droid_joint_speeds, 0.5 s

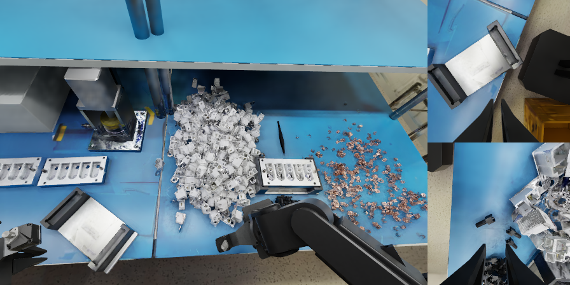R joints -64 33 83 -70 -29 60 52, 490 -220 37, 14 -8 -99, 96 27 12, 23. L joints 56 -47 -65 88 67 -34 -68, 452 205 133, 11 -32 -94, -94 -34 0, 9. Camera 432 -68 553, 50 -10 -86, -7 -99 8

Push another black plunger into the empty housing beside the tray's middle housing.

[-0.33, -0.10, 0.62, -0.22, 1.64, 0.19, -1.80, 0.78, 0.00, 0.00, 0.00, 0.00, 0.00, 0.00, 0.00, 0.91]
